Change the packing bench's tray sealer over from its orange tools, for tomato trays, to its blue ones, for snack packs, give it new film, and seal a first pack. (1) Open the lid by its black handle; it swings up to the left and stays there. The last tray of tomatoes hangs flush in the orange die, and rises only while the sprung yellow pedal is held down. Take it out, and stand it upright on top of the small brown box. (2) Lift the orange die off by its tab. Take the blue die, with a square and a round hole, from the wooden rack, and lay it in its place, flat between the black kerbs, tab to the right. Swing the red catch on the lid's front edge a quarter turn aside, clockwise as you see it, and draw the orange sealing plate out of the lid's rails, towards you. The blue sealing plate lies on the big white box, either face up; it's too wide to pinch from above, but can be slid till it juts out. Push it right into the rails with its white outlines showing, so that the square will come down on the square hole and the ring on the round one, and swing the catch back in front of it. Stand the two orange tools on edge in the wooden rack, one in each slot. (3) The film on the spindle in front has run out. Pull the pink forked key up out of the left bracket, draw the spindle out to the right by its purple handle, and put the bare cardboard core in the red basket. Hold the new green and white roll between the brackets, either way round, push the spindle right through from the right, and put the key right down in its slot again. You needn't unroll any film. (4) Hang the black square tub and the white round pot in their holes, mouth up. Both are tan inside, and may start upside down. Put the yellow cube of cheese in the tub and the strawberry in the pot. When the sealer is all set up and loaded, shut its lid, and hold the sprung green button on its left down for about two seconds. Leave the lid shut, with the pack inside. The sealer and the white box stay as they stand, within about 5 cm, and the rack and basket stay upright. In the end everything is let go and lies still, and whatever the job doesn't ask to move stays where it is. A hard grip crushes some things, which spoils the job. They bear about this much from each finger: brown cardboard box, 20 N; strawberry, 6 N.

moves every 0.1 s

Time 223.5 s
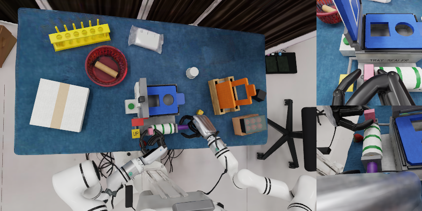C575 R586720239423561483491517598035e671651183 L550713238494571571600500508031e489651213

R509504504500502498506 L500499500500500500506
R507503503
R504502502
R503501501
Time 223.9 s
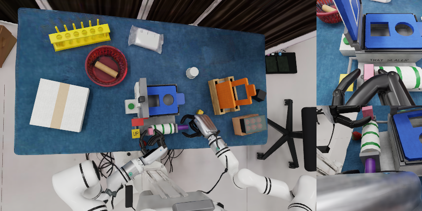C575 R588721240423562483492517598037e672650183 L550713238494571570600500508032e489650213

R520487501502502498500 L501486494
R537474501505504497500 L501472488
R543478498510506494500 L501480491
R538490492512507493500 L500494498
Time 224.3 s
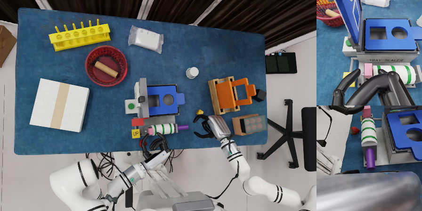C575 R601713240427568495499506600037e677646174 L550706235494571571600500508032e488648214

R527498489508506495500
R526498490507507496534e502502469
R531497491509508494534e500501467
R530499492508507494519
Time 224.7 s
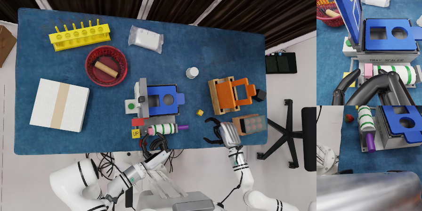C575 R613712237432573511509493599065e678646160 L550706235494571571600500508032e488647214

R530500495505506494506
R533498498504506493500
R537496499504507493500
R523498499502505496500
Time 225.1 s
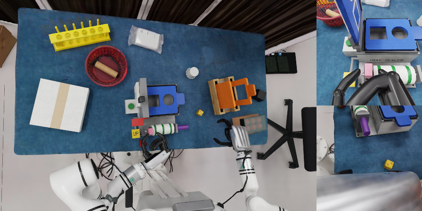C575 R625711236440577521517486598066e679644153 L550706235494571570600500508032e488647215

R523498502499504496500
R529495506498505495500
R536492508498506493500
R522495506499503496500
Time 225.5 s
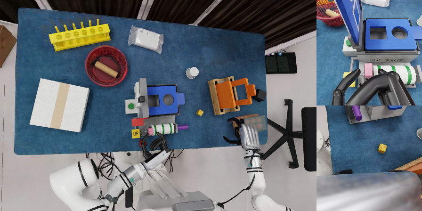C575 R637709238447582523523488597066e681639154 L550706235494571570600500508032e488647215

R522495507498503496500
R528495509495504495500
R534491513495505495500e510473523
R521492509497503497500e507481517
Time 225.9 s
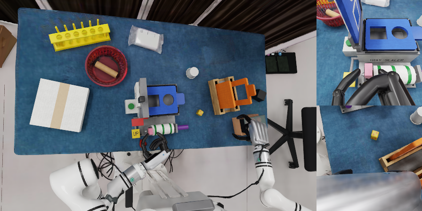C575 R648707241453586521528492596066e684632159 L550706235494571570600500508032e488647215

R522493510496503496500
R527494512494504495500
R533491516494504494500
R522494511496502496500
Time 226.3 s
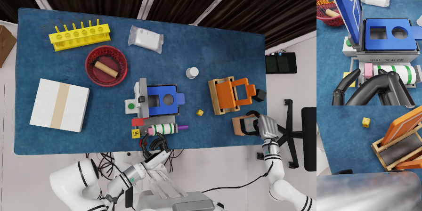C575 R657706245459590516533498595067e686624165 L550706235494571570600500508032e488647215

R522494512496502495500
R527496513493504495500
R533492518493505494500
R521494513496502496500
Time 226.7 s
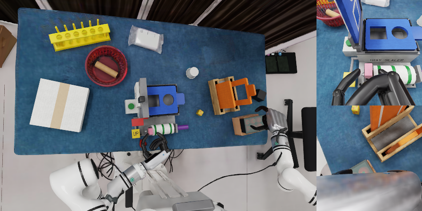C575 R669704250466594510538504592067e685614174 L550706235494571570600500508032e488647215

R520496514496502495500
R526500516494503493500
R531497522494503492500
R519498514496502495500e493488520
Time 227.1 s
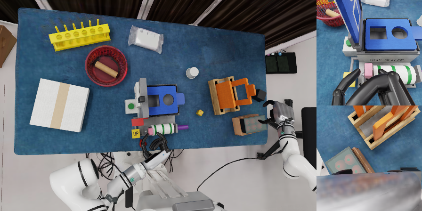C575 R678704255474597504542507591067e683610181 L550706235494571570600500508032e488647215

R518501516497501494500e491495522
R523507520495501491500
R526508525495501489500
R513506516497500494500
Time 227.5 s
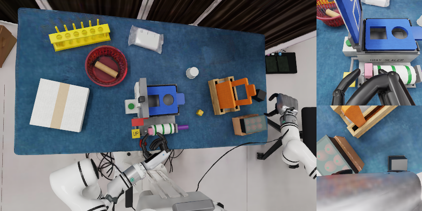C575 R688705264487599498544507589067e679610192 L550706235494571570600500508032e488647215

R510509517498500493500
R514515522497499489500
R513516525497498489500
R507512516498499494500
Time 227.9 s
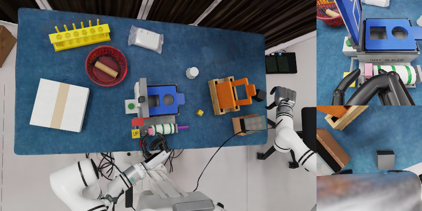C575 R693709272500600495544505590067e674617199 L550706235494571570600500508032e488647215

R505510514499499495500
R506510513499499494500
R504510513499499494500
R503509510499499495500
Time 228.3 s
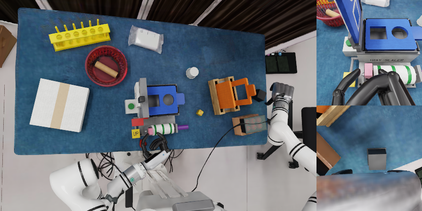C575 R696713276508599494544502590067e671622203 L550706235494571570600500508032e488647215

R502507509499499496500
R502505507499499497500
R501505506
R502505505500499498500
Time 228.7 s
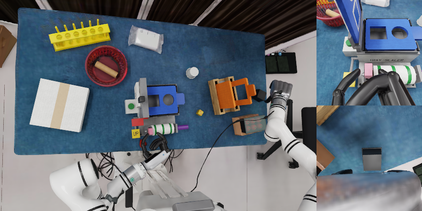C575 R697715279512599493543501590067e668625205 L550706235494571570600500508032e488647215

R502504505499499497500
R501504505499499497500
R500503504
R499503502
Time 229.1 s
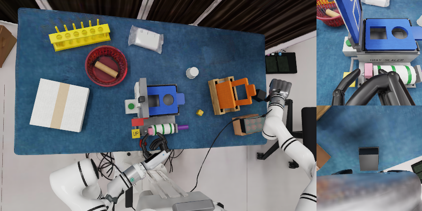C575 R698716280515599493543500590067e667628207 L550706235494571570600500508032e488647215

R499501501
hold
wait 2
R499511501
R500520500
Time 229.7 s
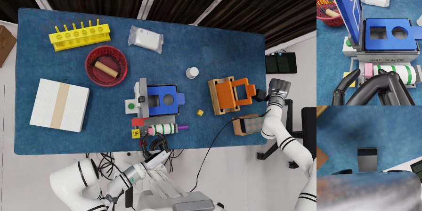C575 R698718281516599493542500591067e666630207 L550706235494571570600500508032e488647215

R499523498
R501518498
R501514499
R501512499
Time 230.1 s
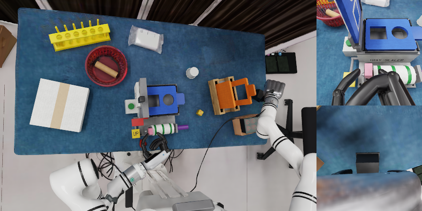C575 R698725281515599493542500591067e663636207 L550706235494571570600500508032e488647215

R500510498
R500509498
R501509499
R501509499
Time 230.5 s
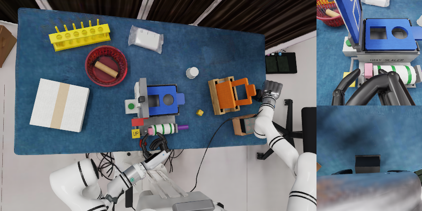C575 R698728281515599493542500591067e662638207 L550706235494571570600500508032e488647215

R501508499
R501505499500499500460
R501502499500500500460
R501501498500500500475
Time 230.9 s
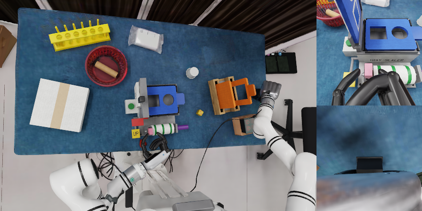C575 R698730281516598493541500591046e661640207 L550706235494571570600500508032e488647215

R501500499500500500483
R501500499500500500483
R501500499500501500483
hold
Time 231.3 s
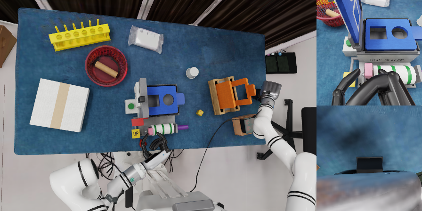C575 R699730281516598493542500591046e661640207 L550706235494571570600500508033e488647215

hold
hold
hold
R497486498499500502490 L503496501497499496540
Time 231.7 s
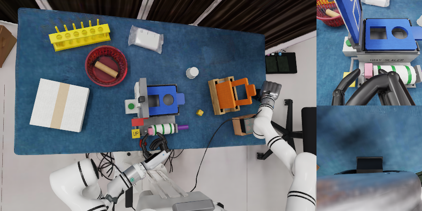C575 R698729280515599492542501591046e662638207 L550706235495572570600499508041e488647215

R495471496499501504490 L506492503493498492540
R498459497500502503490 L507488505492498490525
R500473498 L504492504496499494509
R493478493499502506490 L505492503496499494506
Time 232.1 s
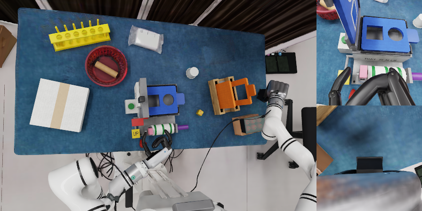C575 R696718278510599490543505590046e667626206 L552703236501578563599490511071e488645216

R487476485496504511490 L507490503492499492500
R488470486497504511490 L508488505492499491500
R486470486497504511490 L508488505492498490500
R484471484496505513490 L508489505491498490500
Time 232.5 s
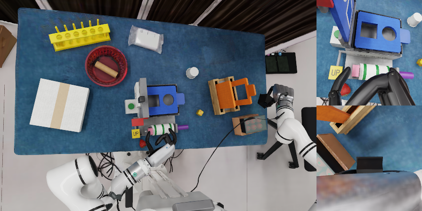C575 R690709271492598483547518586046e671612203 L556699237511585552596478516071e487642217

R487474488497504511490 L507490505493498491500
R485475488498504511490 L506490505493498491500
R481475484497505513490 L507490504490498489500
R485477488497504511490 L506491505492499492500
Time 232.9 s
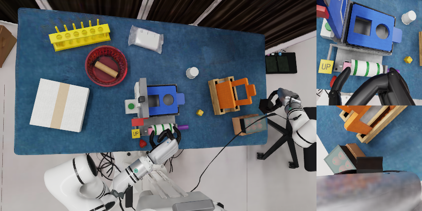C575 R684700264475595479548531582046e672599198 L558695239522588542592467521072e487639218

R483478490497504512490 L506492505493499492500
R477478488497504514490 L508491505490498489500
R482481492498504511490 L506492504493498491500
R480483492498504511490e496482493 L506492504493498492500
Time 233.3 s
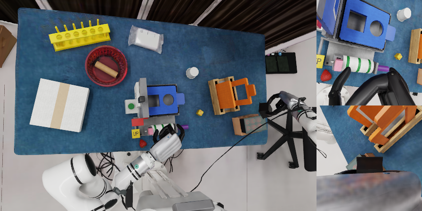C575 R675693260458587476546543577046e672591194 L561692240533589532586458528072e486637219

R475483490497505514490e497484491 L507492505490498489500
R482486494498503511490 L506493505492498492500
R480487495498504511490 L505493505493498492500
R474487491497505514490 L508492504490498489500
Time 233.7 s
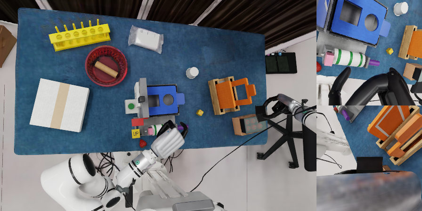C575 R667688256444579475542553574046e671587192 L564690242543588522580452535072e486636219

R479489494498504511490 L505493504493499492500
R479492495498504511490 L505494504493499492500
R471493495497504514490 L507493504490498490500
R475494496497504512490 L505494505492498492500
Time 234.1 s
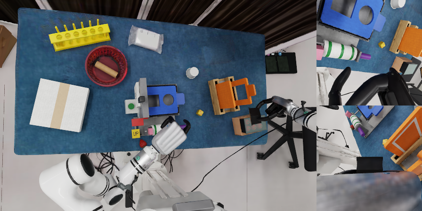C575 R655684254428565475534564569046e673588190 L567686243556582511571446544072e485635220

R474495496497503512490 L505494504492498492500
R469495495497503514490 L507493505491498490500
R474497497498503511490 L505494504493498492500
R474497497498503511490 L504494505492498492500
